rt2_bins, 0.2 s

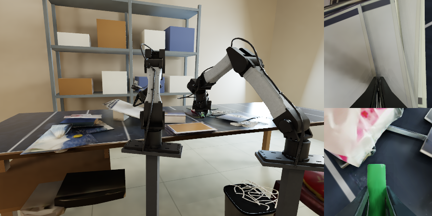R 480 40 36, 59 -13 -80, -16 -99 4, 23. L 432 446 88, -13 73 -67, 99 5 -14, 5. Camera -602 85 275, 97 18 -19, 19 -98 1

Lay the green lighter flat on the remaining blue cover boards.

0 124 138 140 128 128 147 225 128 128 128 128 127 129 243
